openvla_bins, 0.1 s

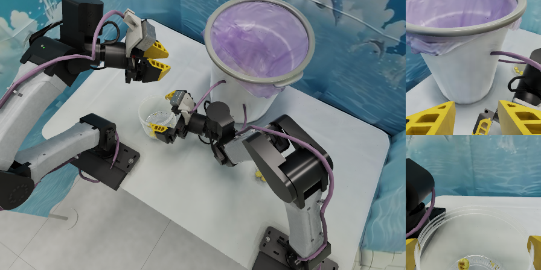R -116 -65 718, -93 -32 17, 36 -85 39, 93. L -91 -174 596, 91 1 41, 16 91 -38, 36. Camera 758, 1 -40 -92

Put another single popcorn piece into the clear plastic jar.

128 129 131 128 128 128 231 128 128 128 128 128 128 99
